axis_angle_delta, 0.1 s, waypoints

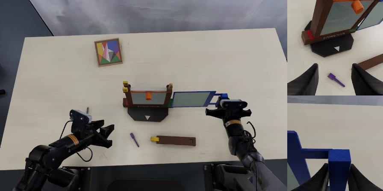R 282 -318 144, 87 -7 -48, -6 -100 4, 22. L 172 140 221, 53 -56 -64, -47 -82 33, 39. Camera 7 6 907, 37 0 -93, -3 -100 -1

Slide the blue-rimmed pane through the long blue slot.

right position: 0.3 -0.3 0.8; rotation: 0.58 -0.70 -0.42 2.5; gripper: 0.0
left position: 0.0 0.0 0.0; rotation: 0.90 0.44 -0.03 0.3; gripper: 4.0
